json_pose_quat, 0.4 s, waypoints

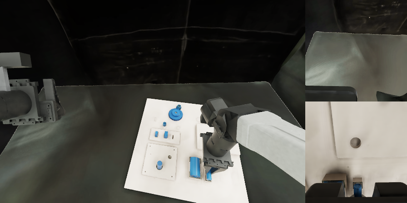R 192 -211 38, 0 -1 -100, -25 -97 1, 11. L 334 249 215, 73 1 -69, -1 -100 -2, 74. Camera 86 -31 546, 63 -3 -78, -7 -100 -2
{"right": {"position": [0.192, -0.211, 0.038], "rotation": [0.007, 0.992, -0.124, 0.000], "gripper": 0.011}, "left": {"position": [0.334, 0.249, 0.215], "rotation": [0.007, -0.918, 0.008, -0.396], "gripper": 0.074}}

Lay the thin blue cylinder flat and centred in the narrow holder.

{"right": {"position": [0.194, -0.211, 0.035], "rotation": [0.003, 0.992, -0.124, 0.001], "gripper": 0.000}}
